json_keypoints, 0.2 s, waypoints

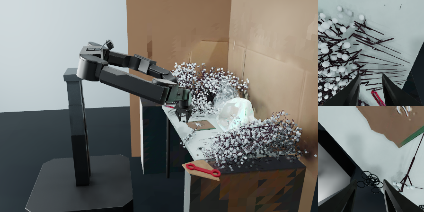R 513 -93 76, 3 7 -100, 83 -55 -1, 43. L 538 184 84, 35 1 -94, -92 -19 -34, 35. Camera 138 -1757 787, 13 93 -34, 99 -13 0
{"right": {"points": [509.0, -100.9, 196.0, 486.7, -75.3, 76.7, 539.1, -109.9, 76.0]}, "left": {"points": [496.7, 182.7, 196.2, 513.2, 178.6, 74.3, 563.8, 189.2, 93.2]}}

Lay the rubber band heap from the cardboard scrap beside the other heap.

{"right": {"points": [509.9, -136.7, 193.9, 489.1, -113.7, 74.3, 538.4, -145.1, 74.0]}, "left": {"points": [494.4, 143.8, 190.9, 516.6, 141.2, 69.8, 567.6, 144.0, 91.8]}}
